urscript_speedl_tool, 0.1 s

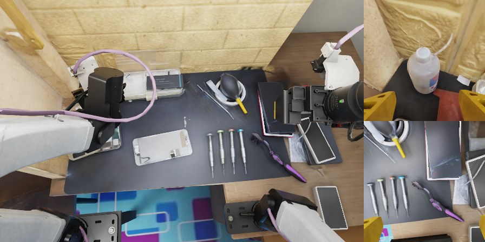R 269 369 167, 0 96 27, 100 1 -4, 93. L -219 506 304, -42 51 75, 88 1 48, 62. Camera 570, 4 93 37, 100 -4 0

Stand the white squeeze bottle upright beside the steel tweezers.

speedl(in_tool([0.000, 0.000, 0.000, 0.00, 0.00, 0.00]), a=5) # right
rq_move(0) # right
speedl(in_tool([0.000, 0.000, 0.000, 0.00, 0.00, 0.00]), a=5) # left
rq_move(88) # left
